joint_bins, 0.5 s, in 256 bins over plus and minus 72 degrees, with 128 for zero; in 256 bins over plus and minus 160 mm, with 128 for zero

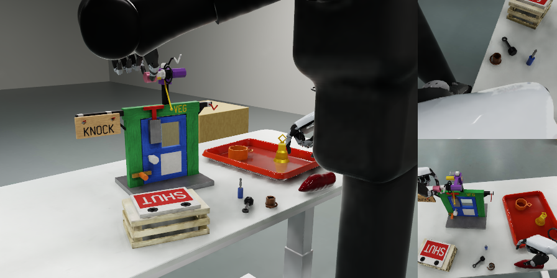R joints 53 -54 -25 114 -84 -31 -10, 236 -125 106, -20 74 -65, 96 27 1, 55, tips -28 96 193, -34 176 214, -42 112 160, -63 117 152, -84 123 145. L joints -46 40 -59 -100 78 -39 40, 456 181 304, -4 -52 -86, 99 -12 3, 23, tips 22 120 188, 24 180 198, 32 129 148, 54 134 141, 75 138 136. Camera -334 658 391, 74 -62 -25, -64 -77 0

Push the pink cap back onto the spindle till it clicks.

128 128 128 128 128 128 128 163 128 128 128 128 128 128 128 128 128 128 128 128 128 128 128 124 131 136 127 124 134 129 0 128 128 128 128 128 128 128 128 128 128 128 128 128 128 128
